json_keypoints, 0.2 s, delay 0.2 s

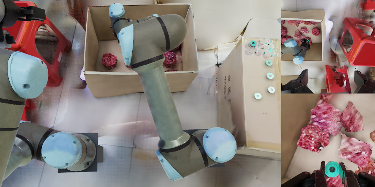R 649 94 160, -1 0 -100, -89 -46 1, 29. L 368 322 814, 48 0 -88, 0 100 -1, 87. Camera -47 4 1377, 29 -1 -96, -4 -100 0
{"right": {"points": [649.7, 94.0, 279.7, 670.4, 105.6, 159.5, 626.6, 82.9, 159.9]}, "left": {"points": [310.7, 323.0, 919.7, 367.9, 376.1, 813.9, 368.1, 268.7, 814.6]}}

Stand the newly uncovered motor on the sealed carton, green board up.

{"right": {"points": [607.5, 9.9, 341.0, 615.8, 15.0, 221.0, 597.7, 5.7, 221.1]}, "left": {"points": [310.7, 323.0, 919.7, 367.9, 376.2, 813.9, 368.1, 268.6, 814.6]}}
